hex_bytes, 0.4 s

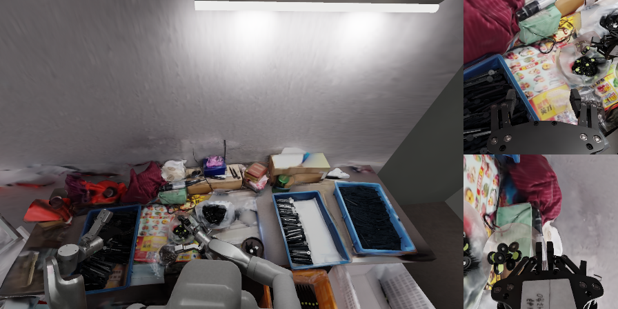R -232 1086 584, -77 1 64, 0 -100 1, 6. L -445 960 471, 33 56 76, 92 0 -40, 70. Camera 1218, 3 71 70, 100 -4 0

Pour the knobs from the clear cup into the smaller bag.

83E80D7D173C80870FFFF800800800800800800000
